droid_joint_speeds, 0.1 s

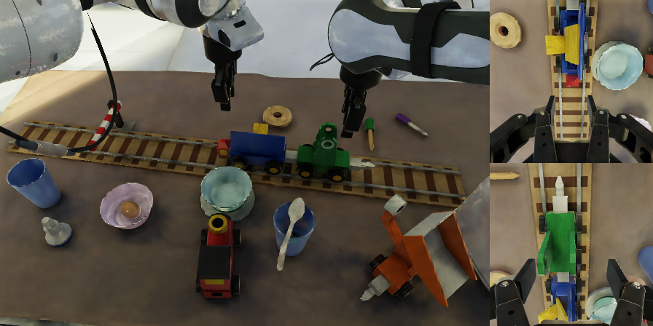R joints 20 9 4 -104 1 112 121, 544 -147 199, 0 2 -100, -100 10 0, 72. L joints -23 19 -9 -86 3 105 65, 587 109 211, 0 1 -100, -100 7 1, 45. Camera 9 2 705, 63 8 -77, 9 -100 -3

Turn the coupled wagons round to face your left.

[0.01, 0.06, 0.01, 0.06, -0.02, -0.01, 0.03, 0.18, -0.02, 0.01, -0.01, -0.02, 0.01, 0.04, -0.02, 0.50]
